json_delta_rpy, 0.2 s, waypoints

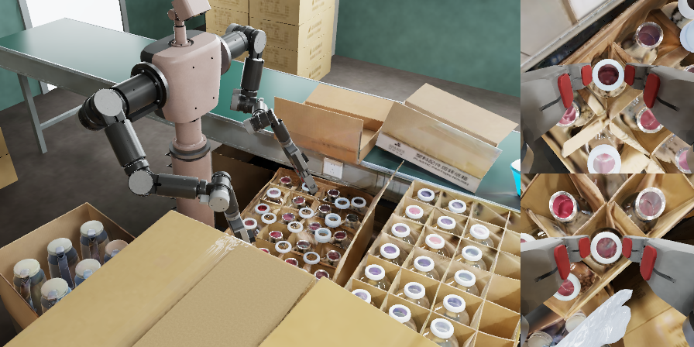R 460 -230 13, 13 17 -98, 78 -63 0, 55. L 375 336 5, 26 35 -90, 80 -60 0, 55. Camera 1226 -1293 1319, -47 68 -56, 83 56 0

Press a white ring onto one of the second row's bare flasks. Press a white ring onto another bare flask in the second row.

{"right": {"position": {"x": -0.1, "y": 0.0, "z": -0.1}}, "left": {"position": {"x": -0.3, "y": 0.3, "z": 0.1}}}
